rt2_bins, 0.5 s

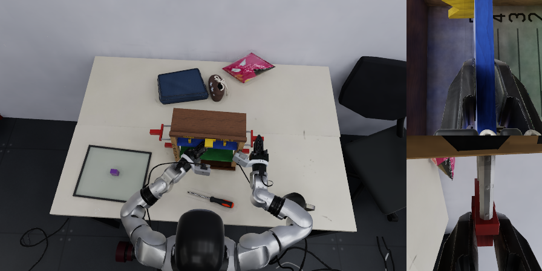R 387 -196 200, 100 -5 -1, 1 -1 100, 16. L 363 -11 201, 73 -68 0, 0 0 -100, 13. Camera -18 10 1096, 42 -1 -91, 3 -100 2

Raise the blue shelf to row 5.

0 129 138 128 128 128 128 219 128 128 128 129 128 128 255
